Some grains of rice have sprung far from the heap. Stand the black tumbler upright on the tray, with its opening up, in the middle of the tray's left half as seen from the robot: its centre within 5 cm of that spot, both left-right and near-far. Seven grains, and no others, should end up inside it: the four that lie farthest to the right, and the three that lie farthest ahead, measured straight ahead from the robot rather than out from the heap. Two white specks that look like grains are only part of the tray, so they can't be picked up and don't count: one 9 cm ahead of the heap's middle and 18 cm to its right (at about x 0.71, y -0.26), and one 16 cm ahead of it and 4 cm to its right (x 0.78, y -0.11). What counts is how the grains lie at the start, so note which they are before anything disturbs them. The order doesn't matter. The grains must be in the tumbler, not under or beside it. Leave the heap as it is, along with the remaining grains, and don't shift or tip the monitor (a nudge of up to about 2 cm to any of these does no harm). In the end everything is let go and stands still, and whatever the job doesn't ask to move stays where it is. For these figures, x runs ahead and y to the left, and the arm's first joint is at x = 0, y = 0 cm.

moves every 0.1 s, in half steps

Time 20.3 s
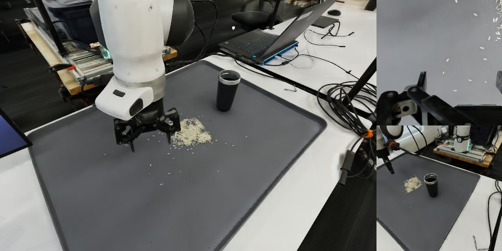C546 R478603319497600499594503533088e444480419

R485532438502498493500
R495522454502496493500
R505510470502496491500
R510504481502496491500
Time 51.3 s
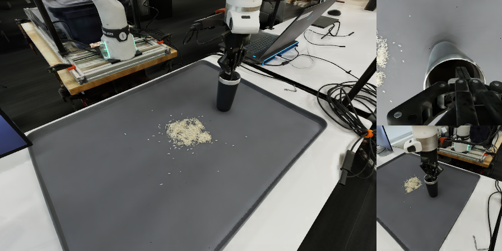C546 R538591386501600504572497569001e454464446

R493502479493502504499
R491490480493502504499
R491482482493502504499
R491478482492502502499
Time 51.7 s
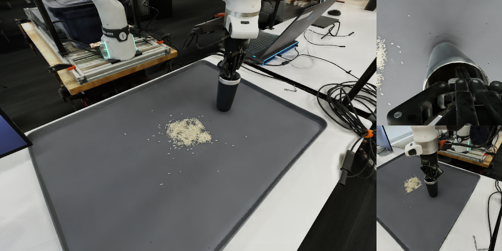C546 R538593386501600503572497569001e455465445

R493478481492504502499
R491478482493504504499
R490480484495502503499
R491482490
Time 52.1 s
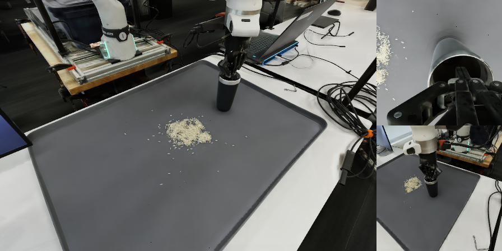C546 R538591384501600501573499569001e455465445

R491486498
R493492504
R494496508
R494500508
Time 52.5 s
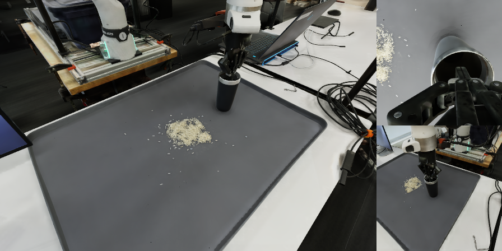C546 R538590383501600500573500569001e454464446

R493502506
R495502503
R496502501
hold
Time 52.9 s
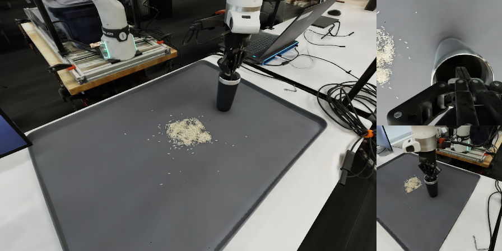C546 R537590384500600500573500568001e454464446

hold
hold
R499482502500500500518
R500464502500500500518
R496438499500500500516
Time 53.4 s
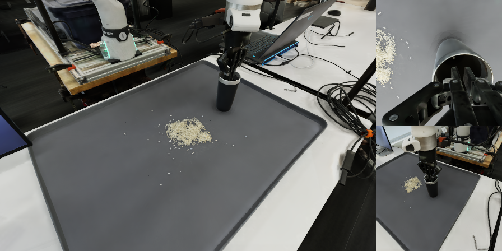C546 R537588384499600500573500568015e453463447

R491416496500500498507
R472424486500502498500
R453438479501506498500
R413468464501512498500
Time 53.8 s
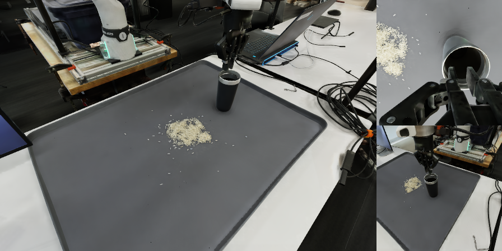C546 R533577381499600499575502567019e449459450

R382490455503516497500
R355514447503522497500
R343528442503526495500
R343544440502532491500
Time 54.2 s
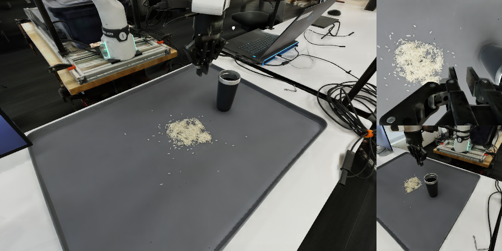C546 R510578372496600500583503556019e442456451

R347556439500534490500
R351566440498536490500
R355572439498534490500
R359574438498532490500
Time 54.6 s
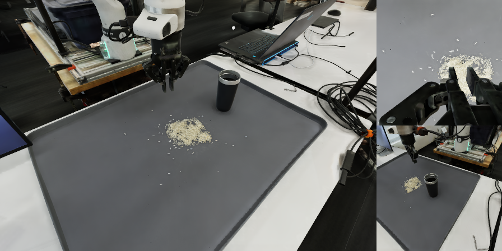C546 R484588363497600501592503539019e437456448

R361578431498530492500
R364582427496524493500
R368586424496518493500
R390592432496510493500
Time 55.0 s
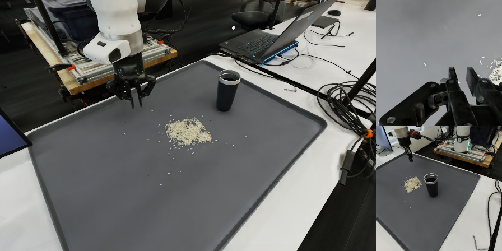C546 R461598355498600502596502526019e434458442

R413596439496504493500
R449594453495500495500
R475588459495498495500
R495574464495498495500
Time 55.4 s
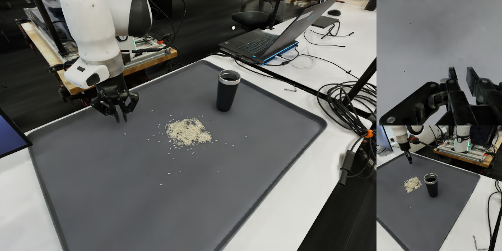C546 R450610352498600502597502525019e434463434

R506562468495498495500
R511546468495498495500
R511538470495498495500
R513530470496498493500
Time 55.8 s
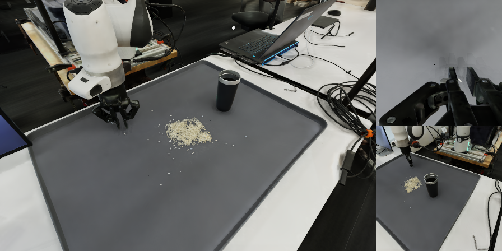C546 R449616351497600502597502525019e435466430

R514524472496498493500
R512522472496498493500
R512520472494498493500
R512518474495498495500
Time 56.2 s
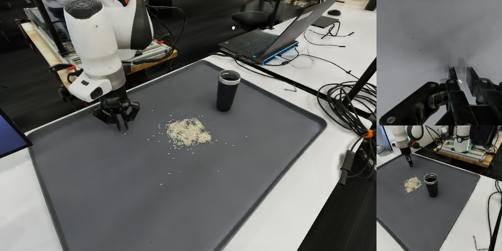C546 R449617351498600502597502525019e435467429

R512518474495500495500
R512518474495500495500
R512518474495500495500
R513518476495500495500
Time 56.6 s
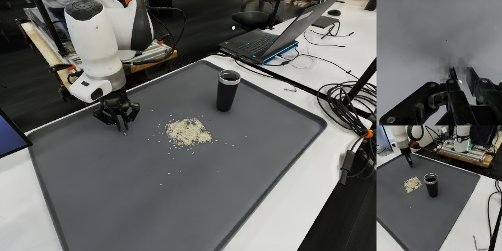C546 R449618351498600502597502525019e436467428

R513518476495500495500
R513516476495500495500
R513516476495500495500
R513516476495500495500
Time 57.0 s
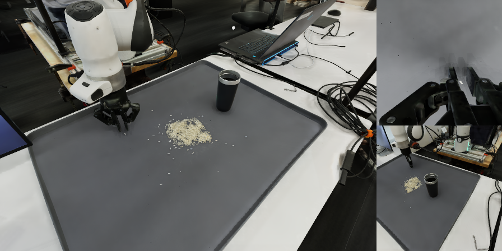C546 R449618351498600502597502525019e436468428

R513516476495500495500
R509514479497498495500
R505512486
R500506490
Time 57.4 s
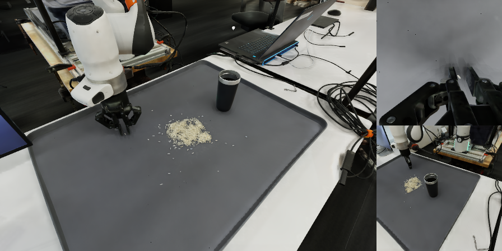C546 R451619348500600500597500525019e436469426

R499504496
hold
R501502504
R499502504
R501502504
R501502504
R499502504
R499502504
R501502504
R499502504
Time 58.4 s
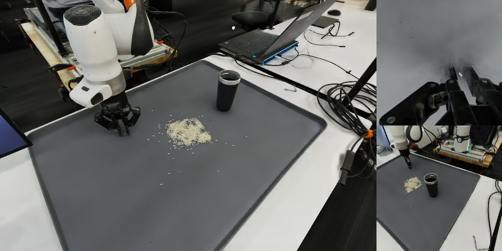C546 R451620347500600500597500526019e436469426

R499502504500500500481
R499502504500500500481
R499502504500500500484
R499502504500500500494
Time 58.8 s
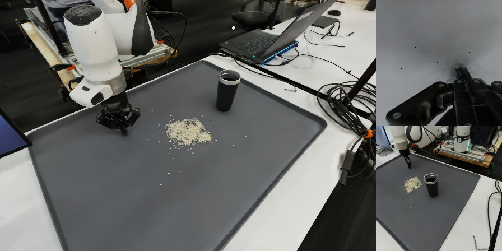C546 R451620347500600500597500526003e436469426

R499502504
R499500504
R499488504
R499474504
R504442509
R512412514
R532390529502496500497
R550376545502494501497
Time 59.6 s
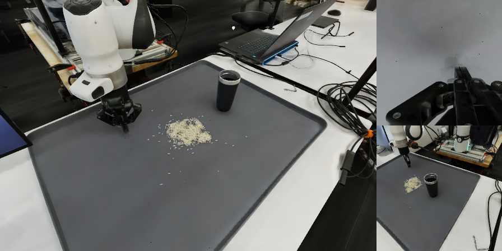C546 R454614348501600499596499527003e435466430

R578380571503488503497
R597390591501482504497
R611398606501476504497
R616402611501472504497
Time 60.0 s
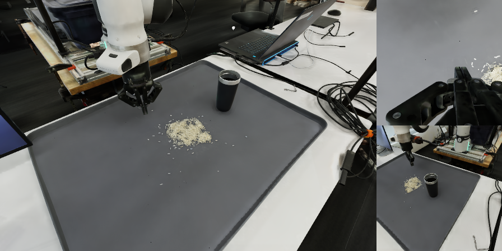C546 R471602358502600500592498538003e436459440

R618400609501468504497
R616398603501468506497
R617398590500468506497
R619398580500468506497
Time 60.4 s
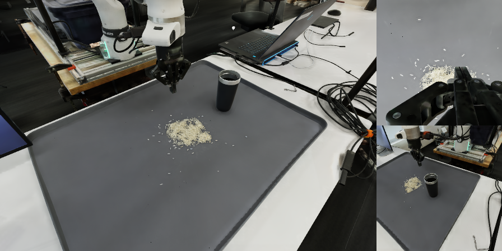C546 R493592373503600501584497555003e437455450

R624400560498470507497
R632402541498472507497
R639418527498480507497
R643434520498486507497
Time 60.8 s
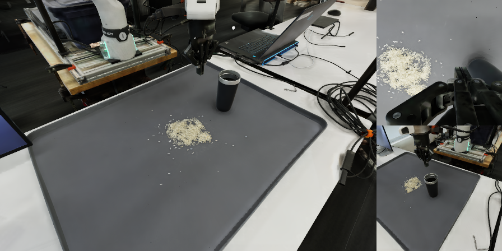C546 R515581383504600501574497567003e440454454

R630458511498494509497
R616478504500498508497
R587488495500502508497
R565490490498504509497
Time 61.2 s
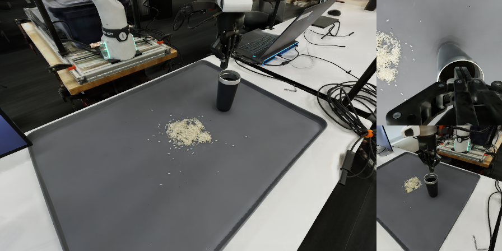C546 R533580387504600502571496570003e447458451

R535500485498504509497
R515506484496504509497
R500518484496504509497
R494526485496504507497
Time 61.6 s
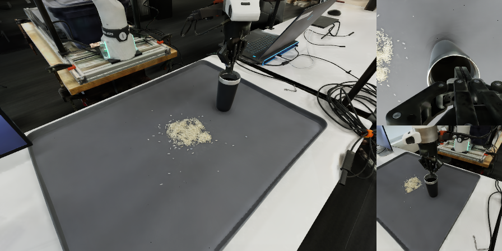C546 R537584387502600503571497570003e451461448

R496528484495504505497
R500528482493504504497
R500522482493504504497
R500514482493504504497
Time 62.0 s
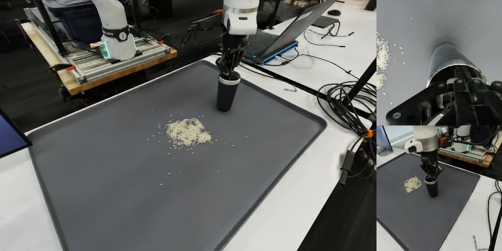C546 R537591387501600504572497570003e454464446

R498500482493504504497
R500488482492504502497
R499480480492504502497
R499478480492504502497
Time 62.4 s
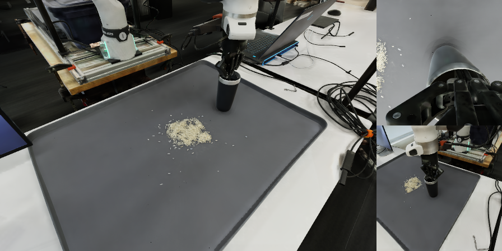C546 R537594387501600504572496570003e454464445

R498478482492504502497
R498478482492504502497
R496478484493504504497
R495482489495502503497
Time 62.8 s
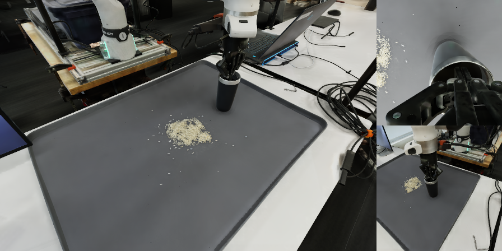C546 R537592385501600501573499569003e454464445

R495486497
R495492503
R493496506
R491498506
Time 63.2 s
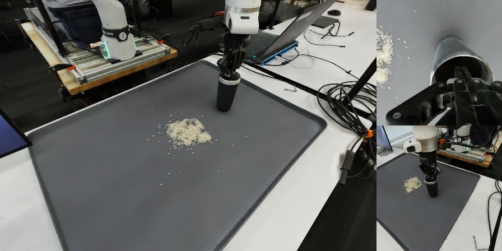C546 R537591384501600499573500568003e454464446

R491500506
R493500504
R495500503
hold
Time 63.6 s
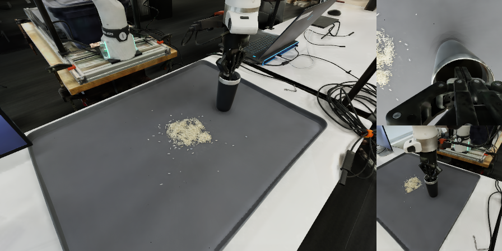C546 R537591384500600500573500568003e454464446

hold
hold
hold
R498484500500500500516
R500466500500500500516
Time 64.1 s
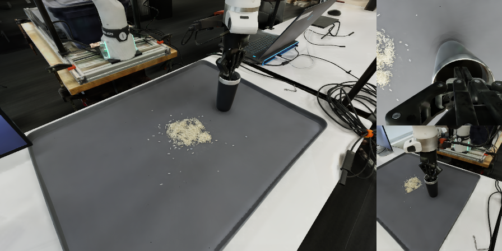C546 R536590385499600500573500568009e454463446

R500440498500498498514
R502418493500498498505
R504422474501494498500
R507434455501488498500
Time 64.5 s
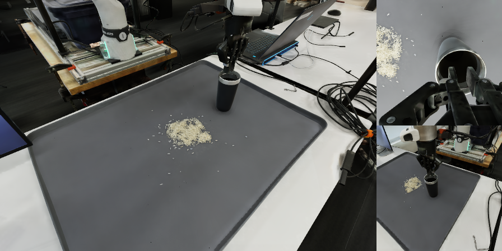C546 R536580383499600499572501569019e451461449

R510462417503480497500
R515488387504474499500
R520518363504466499500
R528544349506460499500
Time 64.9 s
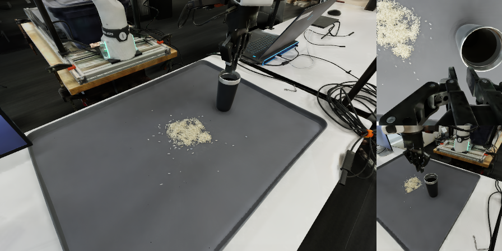C546 R534574370499600498563502577019e451463444

R532586348506456499500
R535616349506452499500
R533646360504454499500
R534662372503458497500
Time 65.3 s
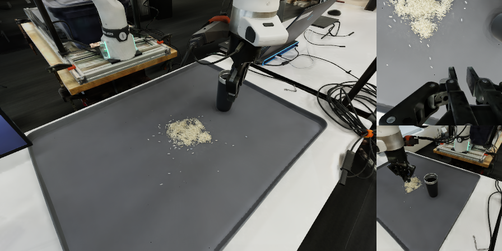C546 R534588351498600500546501589019e457476431

R532658397503470497500
R535650415500480494500
R534624436500488494500
R533602451498492492500
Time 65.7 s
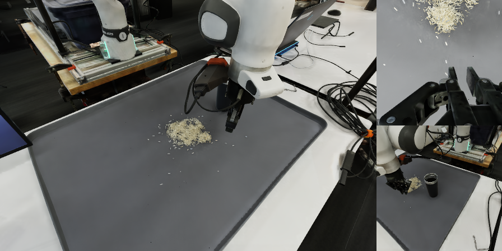C546 R535607342497600502537500593019e462492422

R530578462498494492500
R525562469496496493500
R522548474496496493500
R519542477496496493500
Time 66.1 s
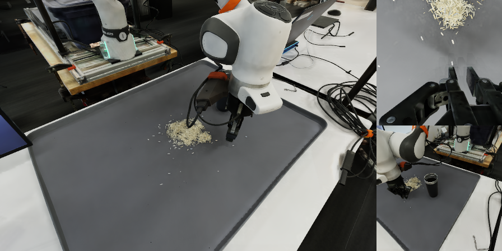C546 R536614340497600502537500593019e464498419

R520536481498496492500
R518532481498496492500
R518530481498496492500
R517528484498498492500
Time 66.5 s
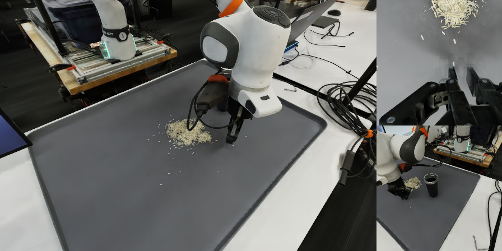C546 R537616340497600502536500593019e464499419

R517526484498498492500
R517526484498498492500
R517526484498498492500
R517526484498498492500
R515526484498498492500
